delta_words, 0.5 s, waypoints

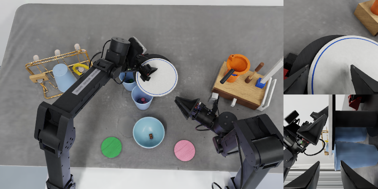R 112 855 315, -82 0 58, 0 100 0, 28. L 12 842 461, 71 62 34, 55 -18 -82, 57. Camera 976, -2 93 37, 100 2 0

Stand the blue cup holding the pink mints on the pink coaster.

R right 0 close 1 L right 6 up 3 near 13 tipaway 0 close 1
